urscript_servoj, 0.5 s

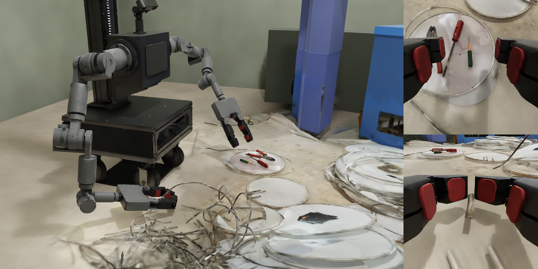R joints 100 -59 -34 26 -107 -84 3, 287 -233 43, 67 70 -26, 72 -70 -2, 2. L joints -93 -19 162 -123 22 36 -76, 467 360 146, 55 -28 -79, -49 -87 -3, 106. Camera 941 -1677 952, -32 88 -34, 94 34 0
servoj([1.7456, -1.0329, -0.5920, 0.4608, -1.8760, -1.4649, 0.0547]) # right
rq_move(251) # right
servoj([-1.6251, -0.3342, 2.8341, -2.1538, 0.3842, 0.6238, -1.3288]) # left
rq_move(0) # left

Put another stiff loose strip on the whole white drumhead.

servoj([1.7625, -1.0091, -0.5980, 0.5186, -1.8697, -1.4458, 0.0176]) # right
rq_move(255) # right
servoj([-1.6534, -0.3424, 2.8853, -2.1556, 0.4315, 0.6457, -1.3683]) # left
